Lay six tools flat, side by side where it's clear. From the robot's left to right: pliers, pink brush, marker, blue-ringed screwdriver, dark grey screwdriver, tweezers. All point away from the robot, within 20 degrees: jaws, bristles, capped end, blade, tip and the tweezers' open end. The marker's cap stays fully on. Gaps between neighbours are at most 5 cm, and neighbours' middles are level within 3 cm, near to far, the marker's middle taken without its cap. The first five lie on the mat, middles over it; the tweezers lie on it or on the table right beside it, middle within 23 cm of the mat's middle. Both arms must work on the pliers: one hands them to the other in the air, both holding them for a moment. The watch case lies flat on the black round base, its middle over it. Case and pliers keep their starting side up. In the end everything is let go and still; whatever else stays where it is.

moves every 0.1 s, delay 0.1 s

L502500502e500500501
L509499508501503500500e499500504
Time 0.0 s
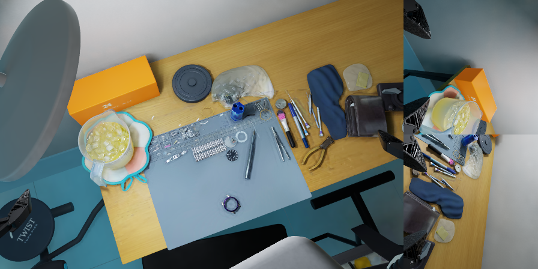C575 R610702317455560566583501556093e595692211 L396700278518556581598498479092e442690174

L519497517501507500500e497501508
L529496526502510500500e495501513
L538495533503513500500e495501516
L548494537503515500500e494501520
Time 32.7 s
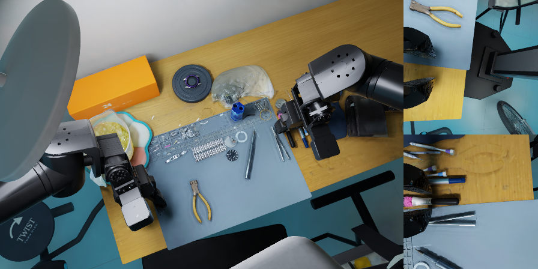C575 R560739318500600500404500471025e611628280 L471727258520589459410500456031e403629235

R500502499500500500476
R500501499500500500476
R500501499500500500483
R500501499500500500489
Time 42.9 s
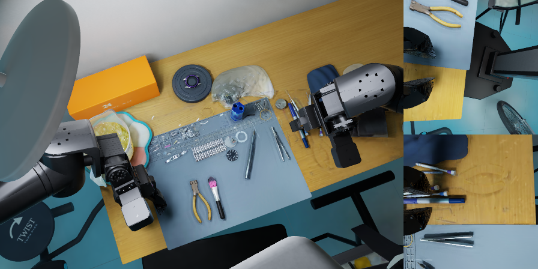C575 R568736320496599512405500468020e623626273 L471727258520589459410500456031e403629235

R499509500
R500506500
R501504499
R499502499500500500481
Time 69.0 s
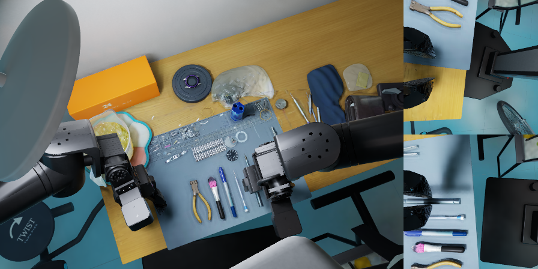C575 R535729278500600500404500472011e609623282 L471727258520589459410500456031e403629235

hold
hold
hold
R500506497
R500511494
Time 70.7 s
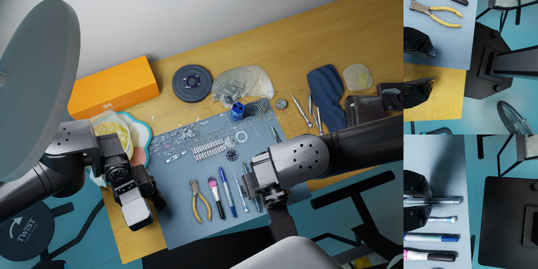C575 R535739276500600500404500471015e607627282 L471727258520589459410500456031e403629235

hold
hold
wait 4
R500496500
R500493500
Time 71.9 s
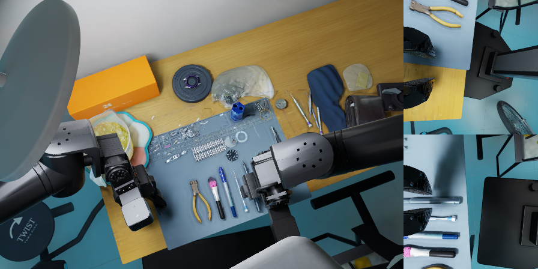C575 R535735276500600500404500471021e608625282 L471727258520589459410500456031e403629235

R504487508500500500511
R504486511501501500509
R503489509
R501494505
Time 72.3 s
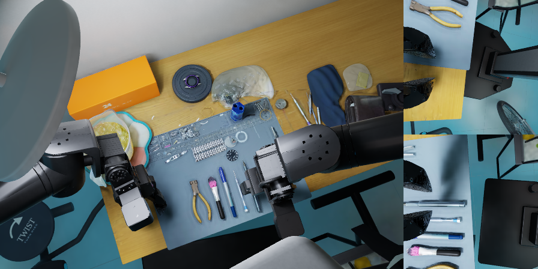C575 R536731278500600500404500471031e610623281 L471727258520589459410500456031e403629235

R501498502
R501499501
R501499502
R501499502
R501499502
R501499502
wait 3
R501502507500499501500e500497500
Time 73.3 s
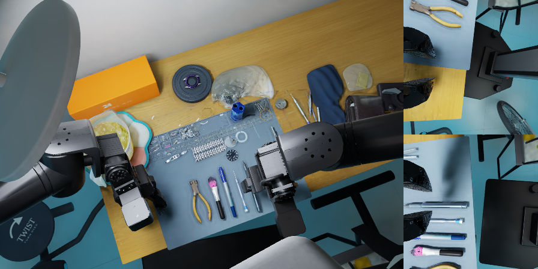C575 R536730279500600500404500471032e610622281 L471727258520589459410500456031e403629235

R507506524501497501500e497489502
R518509546501496501500e493479504
R530506560501496500500e490472504
R539499565502498498500e490470503
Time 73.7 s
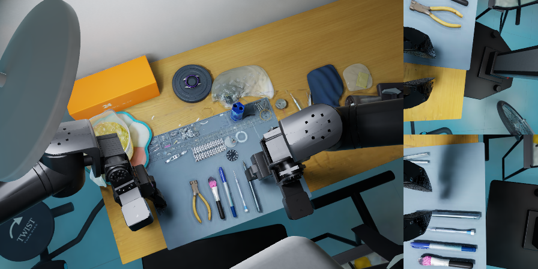C575 R540732289498600499406498466032e609617282 L471727258520589459410500456031e403629235

R540492557501499497500e491473501
R529491538e493481500
R513495519e497491500
R503499503
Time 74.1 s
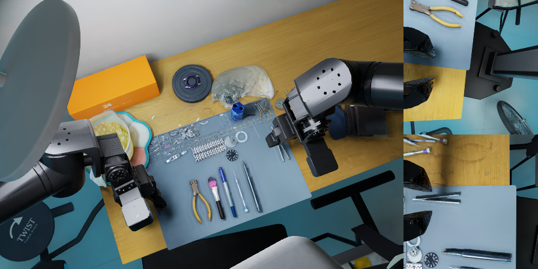C575 R553730308500600500406500465032e606608282 L471727258520589459410500456031e403629235

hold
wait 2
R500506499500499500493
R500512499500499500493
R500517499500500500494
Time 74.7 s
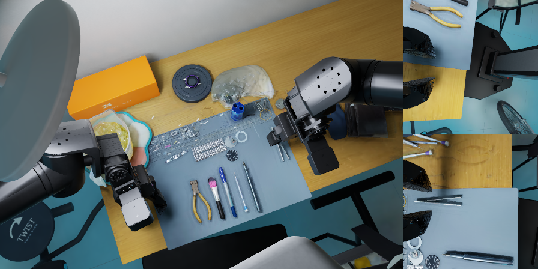C575 R553731309500600500407500464029e605608283 L471727258520589459410500456031e403629235

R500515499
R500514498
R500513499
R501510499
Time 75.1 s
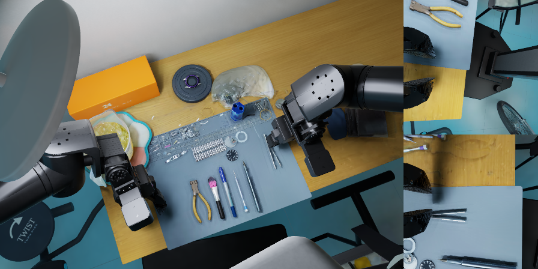C575 R553736309500600501407500464025e604611283 L471727258520589459410500456031e403629235

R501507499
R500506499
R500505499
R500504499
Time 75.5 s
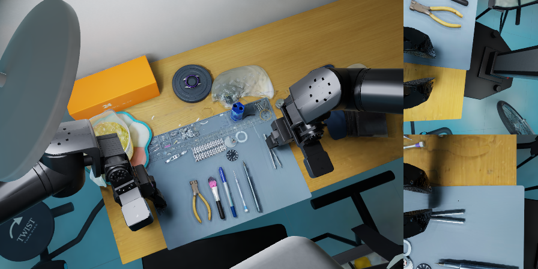C575 R553738308500600500407500464025e604613284 L471727258520589459410500456031e403629235

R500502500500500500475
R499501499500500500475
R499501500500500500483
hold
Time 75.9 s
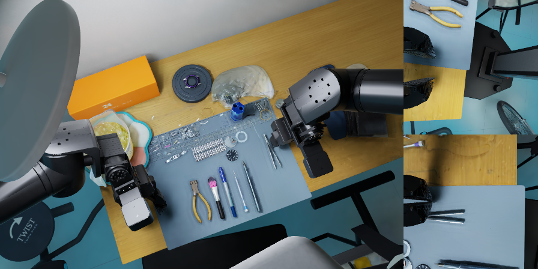C575 R553739308500600501407500464001e603613284 L471727258520589459410500456031e403629235

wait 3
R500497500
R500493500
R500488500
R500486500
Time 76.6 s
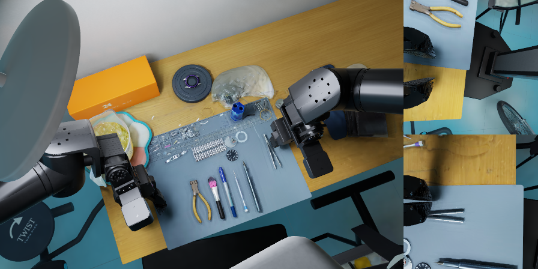C575 R553738308500600500407500464000e603612284 L471727258520589459410500456031e403629235

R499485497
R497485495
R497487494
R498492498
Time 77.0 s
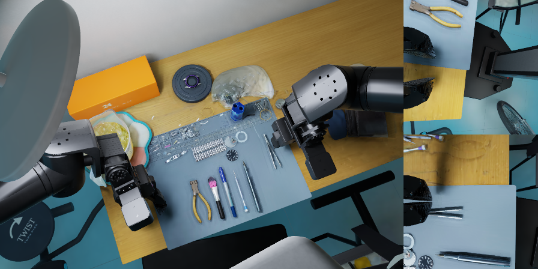C575 R553733306500600500407500464000e605609283 L471727258520589459410500456031e403629235

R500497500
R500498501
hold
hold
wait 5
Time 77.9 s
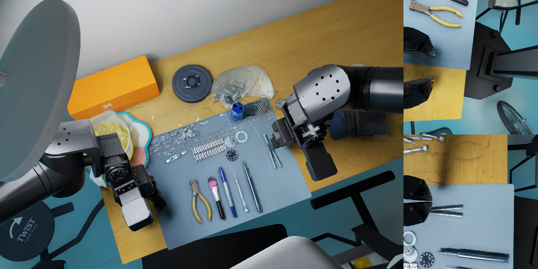C575 R552731306500600500407500464000e606608282 L471727258520589459410500456031e403629235

R498500499500500500532
R497499498500500500532
R496499497500500500527
R496499498500500500510
R496499498
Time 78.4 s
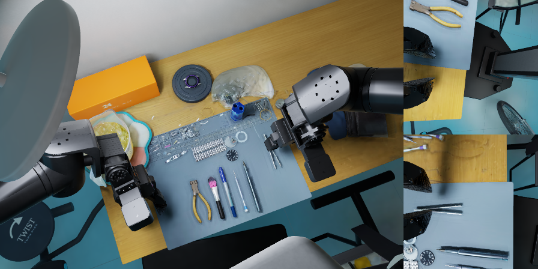C575 R551731305500600500406500465030e606608282 L471727258520589459410500456031e403629235

R496499498
R495499497
R495499497
R495499497
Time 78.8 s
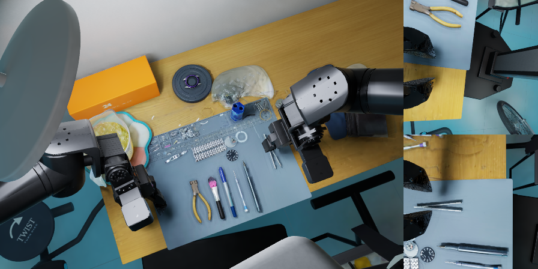C575 R550730304500600500406500465031e606608282 L471727258520589459410500456031e403629235

R496499497
R496498497
R496498497
R497499499
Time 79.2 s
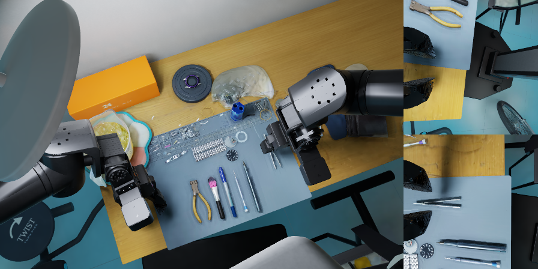C575 R549730303500600500406500465031e605608283 L471727258520589459410500456031e403629235

hold
hold
hold
R499506500500499500493
R499512500500500500493
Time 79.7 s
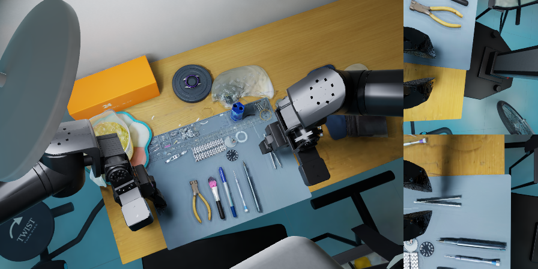C575 R548730303500600500406500465031e605608283 L471727258520589459410500456031e403629235

R500517499499500500494
R500515498
R501514499
R501514499
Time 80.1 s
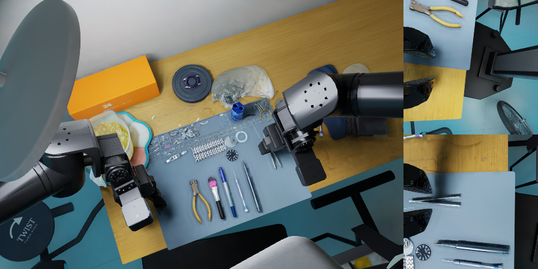C575 R548735304500600500407500464025e603611284 L471727258520589459410500456031e403629235

R501511499
R501507498
R500506499
R501505499
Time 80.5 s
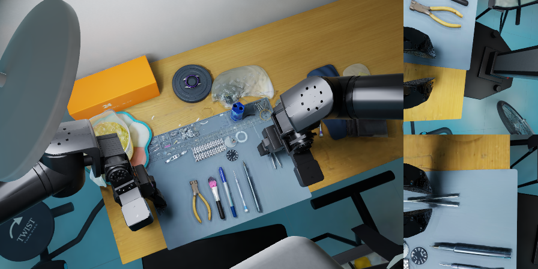C575 R548738304500600500407500464025e602613284 L471727258520589459410500456031e403629235

R501504498
R501502499500501500476
R501502499500501500476
R501501498500500500483
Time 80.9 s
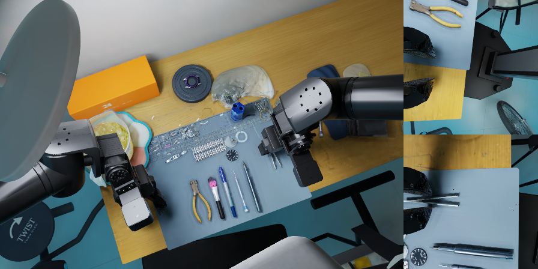C575 R547739304500600501406500465014e602613285 L471727258520589459410500456031e403629235

R501501498500500500491
R501501498499500500491
R501501499499500499491
R501498499
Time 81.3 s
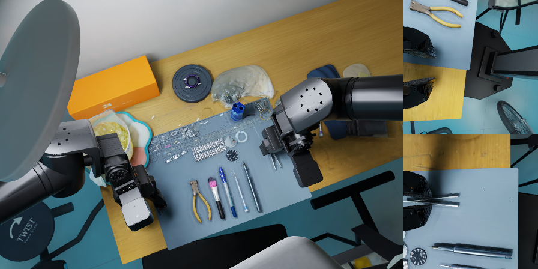C575 R548739303500600500406500465009e602613285 L471727258520589459410500456031e403629235

R501494499
R500489499
R499485501
R497484499
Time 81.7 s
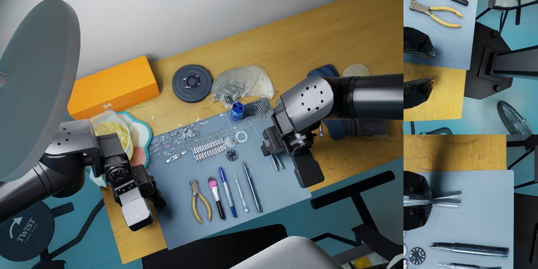C575 R548737302501600499406501465009e602612284 L471727258520589459410500456031e403629235

R496484496
R496486496
R497491499
R498495502
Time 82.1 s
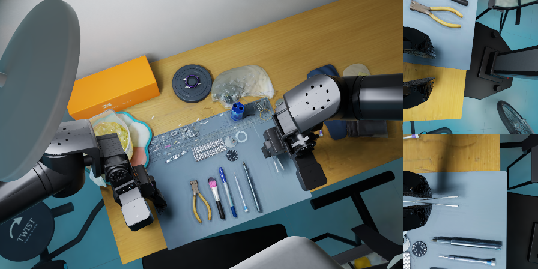C575 R548732300501600499407501465009e604609283 L471727258520589459410500456031e403629235

R498497502
R498498502
R498498502
R499498502
R499498502
hold
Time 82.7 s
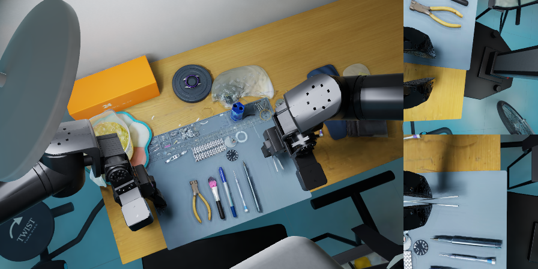C575 R547731300501600500406500465010e604609283 L471727258520589459410500456031e403629235

hold
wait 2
R499499495500509500491
R497499489500517500491
R497500483500519501491
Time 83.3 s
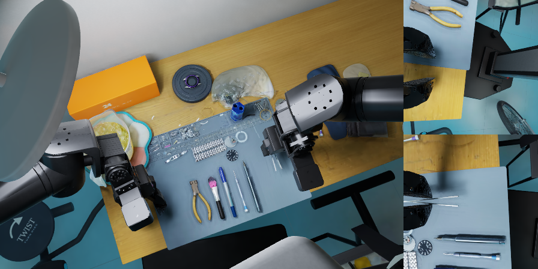C575 R547731300501600501404501473010e606609283 L471727258520589459410500456031e403629235

R497500481499519501491
R497500481499520500491
R496500482499520500491
R496500481499519500491
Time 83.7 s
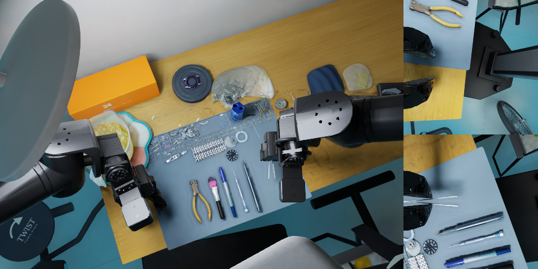C575 R546730295500600501400500503010e611611280 L471727258520589459410500456031e403629235

R497500482499519500491
R496500481499519501491
R496500481499519501491
R496499481499519500491
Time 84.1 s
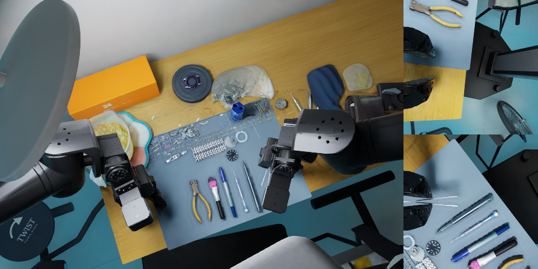C575 R545730290500600501405500532010e613614279 L471727258520589459410500456031e403629235

R495499482499520500491
R494500481499519501491
R494500481499519501491
R495500487499531501491
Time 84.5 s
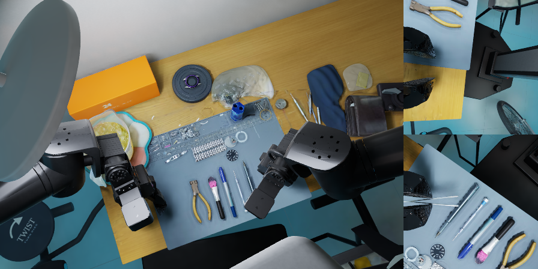C575 R544729284501600501419500559010e613620279 L471727258520589459410500456031e403629235

R495500493500543501491
R494500494499547501491
R492501492499547502491
R492501494499549503491
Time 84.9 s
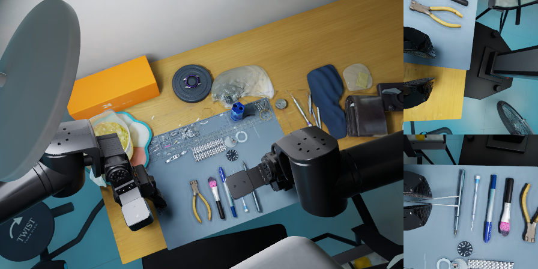C575 R544730282502600501465500594010e611634279 L471727258520589459410500456031e403629235

R497497499500558501491e490500505
R498493498500570500491e502490502
R498487498499583499491e513487496
R501483505499595497491e524488490
